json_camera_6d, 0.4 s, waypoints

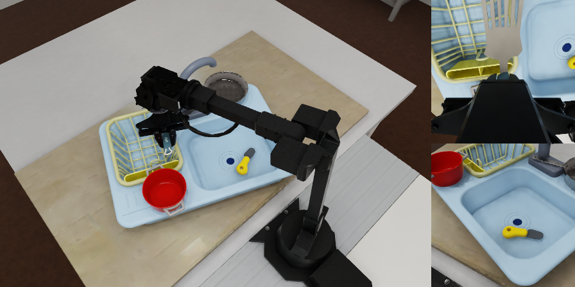R -100 -8 695, 2 64 77, 98 -17 11, 14. Camera 736, 0 -56 -83
{"arm": {"position": [-0.100, -0.008, 0.695], "rotation": [-0.204, -0.752, 0.627, 0.979, -0.172, 0.113], "gripper": 0.014}}

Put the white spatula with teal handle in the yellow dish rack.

{"arm": {"position": [-0.150, 0.003, 0.702], "rotation": [-0.140, -0.736, 0.663, 0.990, -0.119, 0.077], "gripper": 0.000}}
